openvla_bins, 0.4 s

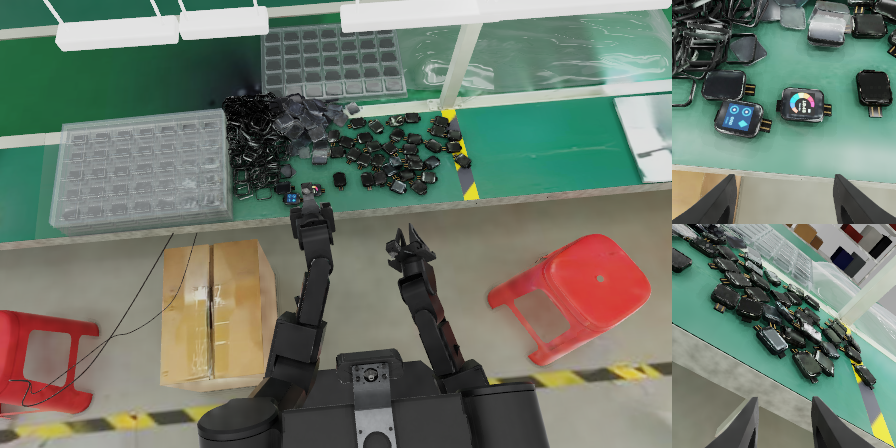R 176 16 1171, -9 -83 55, 80 -39 -46, 29. L -66 -39 1183, -12 -43 89, 98 -17 5, 52. Camera 1165, -2 -38 -92

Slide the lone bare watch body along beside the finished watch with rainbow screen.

112 131 132 137 152 110 76 159 109 135 110 130 124 132
